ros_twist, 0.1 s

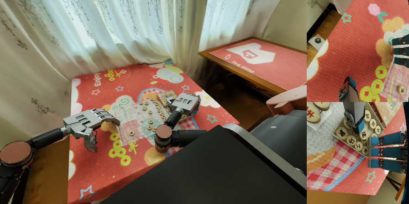R 451 -433 26, -9 -10 -99, 15 98 -11, 23, tips -99 -67 135, -93 -102 130, -68 -119 127, -42 -133 122. L 526 47 32, -3 24 -97, 78 -60 -17, 145, tips -104 36 147, -159 207 125, -127 221 126, -95 234 127. Base. Head -32 46. Camera 120 -32 613, 60 -36 -71, -52 -85 0

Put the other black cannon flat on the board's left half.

right_twist: {linear: {x: -0.007, y: 0.005, z: -0.008}, angular: {x: -0.08, y: -0.02, z: -0.01}}
right_gripper: {position: 0.028}
right_thumb: {thumb_x: 0.000, thumb_y: 0.000, thumb_z: 0.000}
right_index: {index_x: 0.000, index_y: 0.000, index_z: 0.000}
right_middle: {middle_x: 0.000, middle_y: 0.000, middle_z: 0.000}
right_ring: {ring_x: 0.000, ring_y: 0.000, ring_z: 0.000}
left_twist: {linear: {x: 0.000, y: 0.000, z: 0.000}, angular: {x: 0.00, y: 0.00, z: 0.00}}
left_gripper: {position: 0.144}
left_thumb: {thumb_x: 0.000, thumb_y: 0.000, thumb_z: 0.000}
left_index: {index_x: 0.000, index_y: 0.000, index_z: 0.000}
left_middle: {middle_x: 0.000, middle_y: 0.000, middle_z: 0.000}
left_ring: {ring_x: 0.000, ring_y: 0.000, ring_z: 0.000}
cmd_vel: {linear: {x: 0.000, y: 0.000}, angular: {z: 0.00}}
head: {pan: 0.00, tilt: 0.00}
